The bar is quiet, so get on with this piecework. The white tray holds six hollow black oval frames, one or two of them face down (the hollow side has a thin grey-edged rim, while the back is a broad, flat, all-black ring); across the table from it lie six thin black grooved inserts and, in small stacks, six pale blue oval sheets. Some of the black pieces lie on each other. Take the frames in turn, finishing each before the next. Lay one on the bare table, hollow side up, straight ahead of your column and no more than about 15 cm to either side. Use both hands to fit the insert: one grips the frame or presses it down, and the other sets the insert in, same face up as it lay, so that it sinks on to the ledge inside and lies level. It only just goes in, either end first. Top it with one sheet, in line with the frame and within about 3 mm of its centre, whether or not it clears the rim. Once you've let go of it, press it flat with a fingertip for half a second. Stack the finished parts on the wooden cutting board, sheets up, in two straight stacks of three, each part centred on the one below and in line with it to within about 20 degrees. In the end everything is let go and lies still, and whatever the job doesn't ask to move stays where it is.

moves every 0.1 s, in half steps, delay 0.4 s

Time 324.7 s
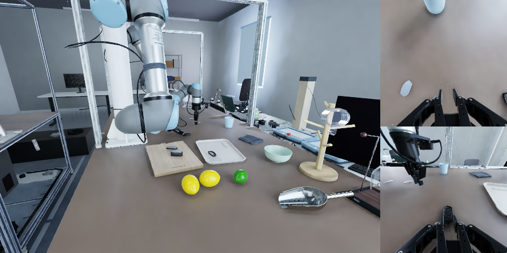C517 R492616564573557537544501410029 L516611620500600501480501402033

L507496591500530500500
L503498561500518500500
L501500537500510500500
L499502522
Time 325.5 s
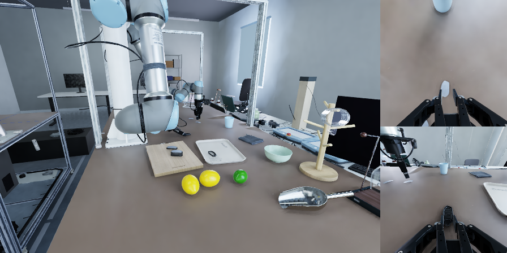C517 R492616564573557537544501410029 L520609646500600500451500413033

hold
hold
hold
L503512498
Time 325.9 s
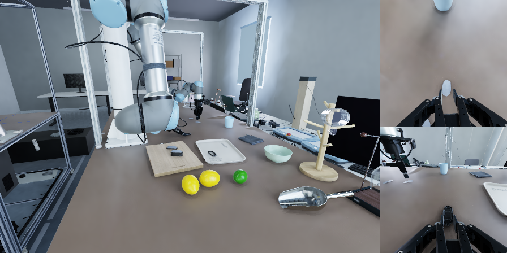C517 R492616564573557537544501410029 L520610647500600500451500413033

L503522498
L505530497
L506534494
L504536491
L503534493
L502526492
L501522495
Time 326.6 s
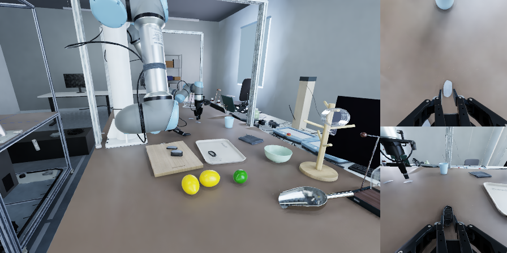C517 R492616564573557537544501410029 L520612648500600500451500413033

L500518493
L501514495
L499512494
L499508494
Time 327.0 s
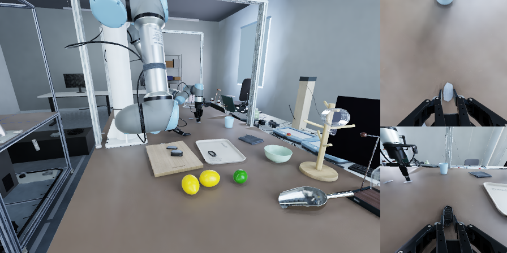C517 R492616564573557537544501410029 L521615648500600500451500413033

L499506494
L500504496500500500466
L500502496500500500466
L500502496500500500466
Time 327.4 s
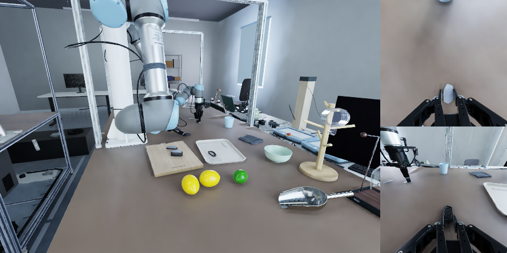C517 R492616564573557537544501410029 L521617648500600500451500413033

L500500496
L501500497500500500475
L499500498500500500475
L500488500500500500475
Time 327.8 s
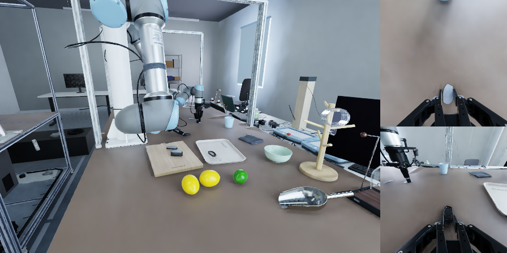C517 R492616564573557537544501410029 L521617647500600500451500413029

L500476500
L499464498
L498456501
L500462504
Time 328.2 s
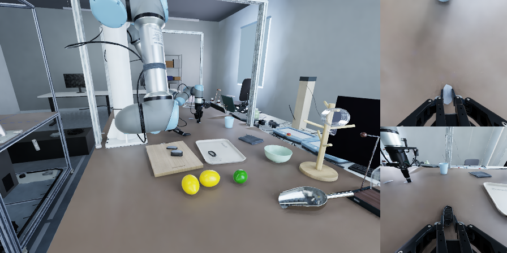C517 R492616564573557537544501410029 L521618647500600500451500413025

L500470504
L501482506
L501488506
L501494506
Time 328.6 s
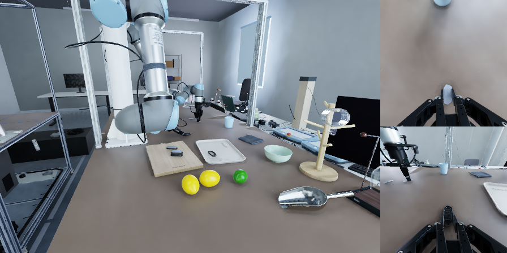C517 R492616564573557537544501410029 L521614646500600500451500413025

L501496506
L501496506
L500498504
hold
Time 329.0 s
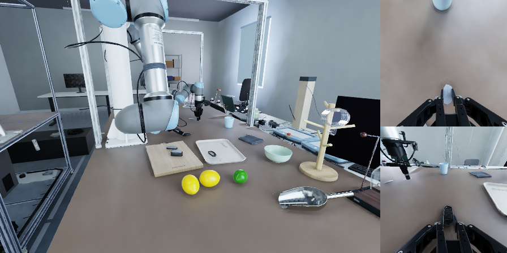C517 R492616564573557537544501410029 L521612646500600500451500413025

hold
hold
hold
hold
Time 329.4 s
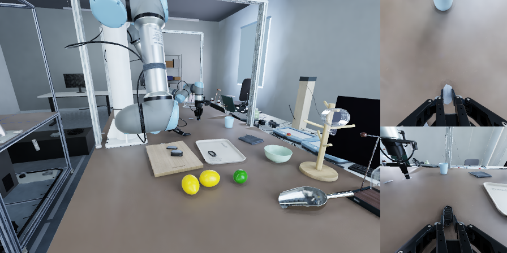C517 R492616564573557537544501410029 L521611646500600500451500413025

L499502494
L498502480500494500490
L493504460500486500490
L488506433500476500490
L483506405500466500490
L478506381500458500490
L472506359500450500490
L465506339500442500490
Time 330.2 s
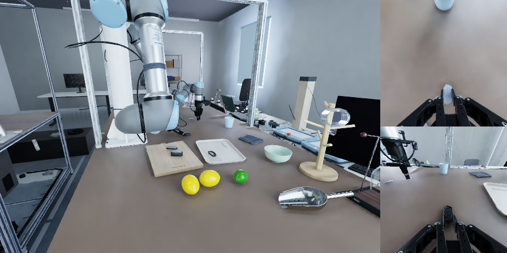C517 R492616564573557537544501410029 L520612645500600500454500411025

L458504327500438500490
L452502317500434500490
L445498314500430500490
L442496311500430500490
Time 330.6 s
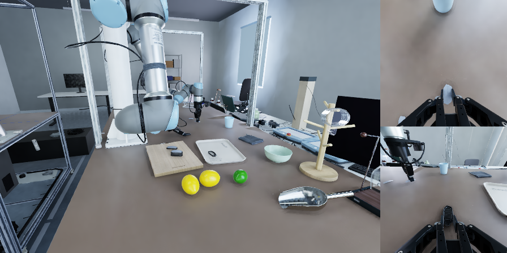C517 R492616564573557537544501410029 L518612633500600501469501405025

L438492316500430500490
L437490323500434500490
L438488337499438498490
L440486352499444498490
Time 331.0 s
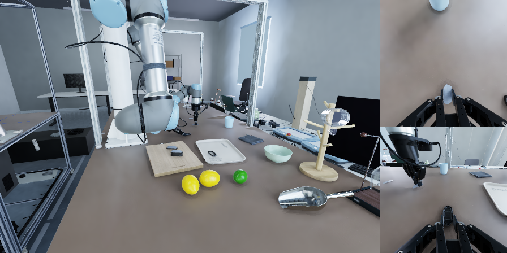C517 R492616564573557537544501410029 L513613612500600501495501400025

L445486372499452498490
L455488397499460498490
L466490423498472501490
L477492449498482501490
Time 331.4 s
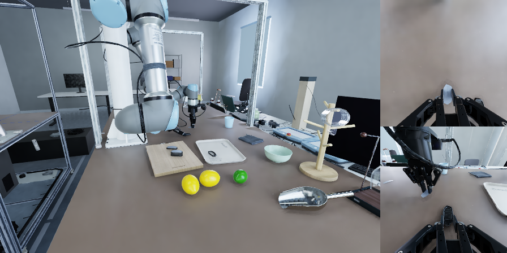C517 R492616564573557537544501410029 L506612591500600501523501403025

L486494469498490501490
L493496481
L496498489
L497498490
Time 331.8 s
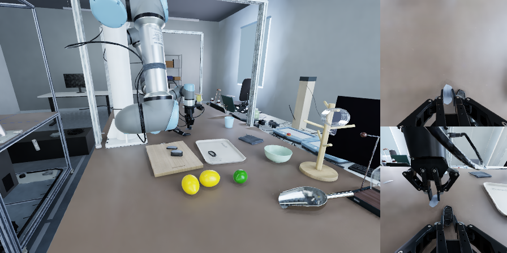C517 R492616564573557537544501410029 L500611579500600500540500408025

L498500492
L499500494
L500500496
hold
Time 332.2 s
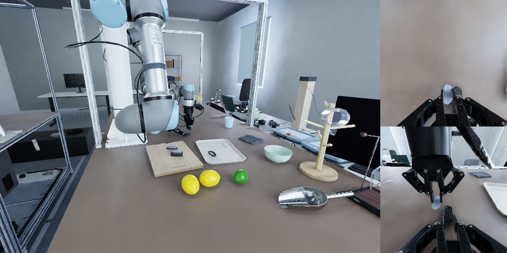C517 R492616564573557537544501410029 L499610576500600500543500410025

hold
hold
hold
L498504489
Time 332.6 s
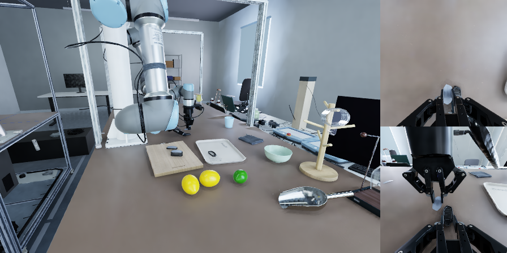C517 R492616564573557537544501410029 L499610575500600500543500410025

L495508480
L493510469500498500490
L493512465
L492512463
L493512465
L494510466500498500490
L494510471
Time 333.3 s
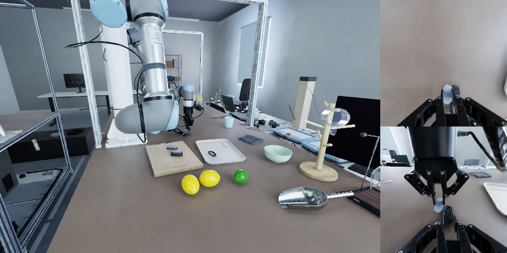C517 R492616564573557537544501410029 L499611573500600500543500410025

L493508476
L493512481
L493516483
L494514490
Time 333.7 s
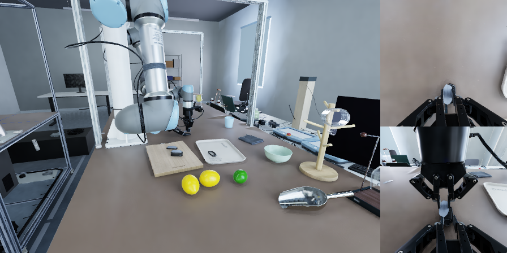C517 R492616564573557537544501410029 L498612569500600500544500410025

L496514493
L498512497
L499510498
L499508498
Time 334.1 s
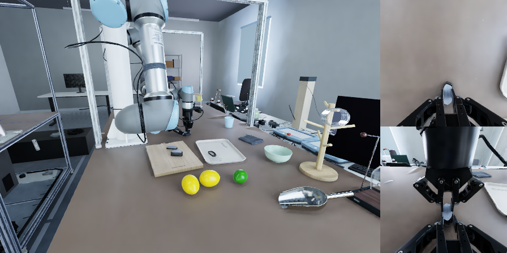C517 R492616564573557537544501410029 L497613567500600500544500410025

L500506500
hold
hold
hold
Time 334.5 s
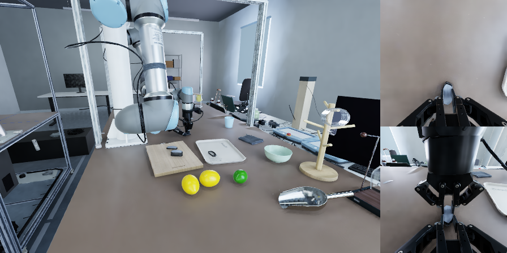C517 R492616564573557537544501410029 L497615566500600500544500410025

L500500500500498500514
L500500500500498500509
L500500500500498500509
L500500500500500500509
